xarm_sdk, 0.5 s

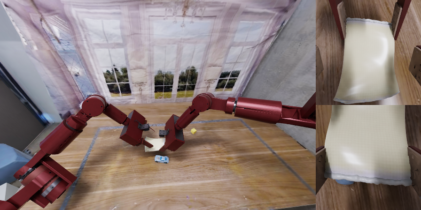R 580 -34 94, 2 43 -90, 100 -4 0, 60. L 586 24 128, -3 -70 -71, -100 4 0, 74. Base. Camera 266 -2 569, 80 -1 -60, 1 -100 3
right.set_servo_cartesian([580.5, -34.5, 94.3, -180.0, -25.7, 87.4])
right.set_gripper_position(692)
left.set_servo_cartesian([585.8, 24.5, 127.9, 179.9, -44.7, -92.3])
left.set_gripper_position(850)
base.move(0.0, 0.0, 0.0)

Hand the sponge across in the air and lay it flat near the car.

right.set_servo_cartesian([580.3, -34.4, 94.3, -180.0, -25.7, 87.4])
right.set_gripper_position(510)
left.set_servo_cartesian([584.0, 15.8, 105.5, 179.8, -44.8, -93.6])
base.move(0.0, -0.1, 0.0)
